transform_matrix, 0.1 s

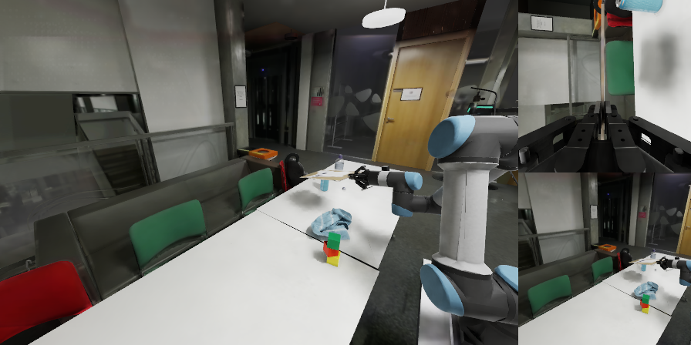R 540 -363 309, 92 -28 -25, -25 5 -97, 4. Camera 289 706 720, 61 -71 -36, -76 -65 -2
matrix: -0.286 -0.250 0.925 0.540 -0.958 0.050 -0.283 -0.363 0.024 -0.967 -0.254 0.309; gripper: 0.004

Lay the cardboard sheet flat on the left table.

matrix: -0.250 -0.234 0.940 0.562 -0.968 0.034 -0.249 -0.250 0.026 -0.972 -0.235 0.338; gripper: 0.000
